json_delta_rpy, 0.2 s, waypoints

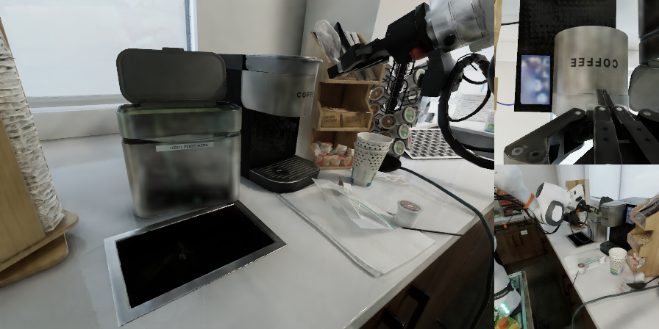R 599 51 301, 90 9 -44, -11 99 -1, 0. Camera 276 489 319, 74 -53 -41, -57 -82 5

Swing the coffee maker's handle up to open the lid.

{"arm": {"position": {"x": 28.0, "y": 1.6, "z": -2.9}, "rotation": {"roll": 0.2, "pitch": 0.4, "yaw": -0.3}}}
